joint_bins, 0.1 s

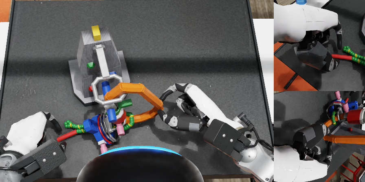R joints -24 -57 53 5 29 -18 -10, 310 -58 114, 12 93 -34, 99 -11 5, 17, tips 5 86 180, -5 120 178, -14 82 116, -32 84 115, -51 89 116. L joints -13 73 -47 -22 -23 29 22, 271 155 38, 20 -58 -79, -95 -32 0, 27, tips -3 -76 183, -12 -121 179, -21 -81 116, -38 -83 114, -56 -87 113. Camera 2 17 861, 42 -3 -91, -1 -100 3

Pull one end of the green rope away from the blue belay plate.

128 128 128 128 128 128 128 0 128 128 128 128 128 128 128 128 128 128 128 128 128 128 128 127 127 127 129 129 129 128 63 128 128 128 128 128 128 128 128 128 128 128 128 128 128 128
